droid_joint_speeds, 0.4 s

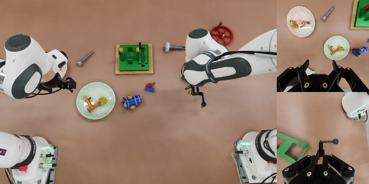R joints 39 9 4 -141 8 130 131, 264 -251 67, -33 -15 -93, -94 9 32, 17. L joints -14 -41 -23 -166 -19 123 -22, 238 353 195, -6 0 -100, 2 -100 0, 88. Camera -66 13 1039, 33 1 -94, -2 -100 -2

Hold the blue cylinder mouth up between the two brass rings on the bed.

[0.00, 0.01, 0.00, 0.00, 0.00, 0.01, 0.00, 1.00, 0.00, 0.00, 0.00, 0.00, 0.00, 0.00, 0.00, 0.00]
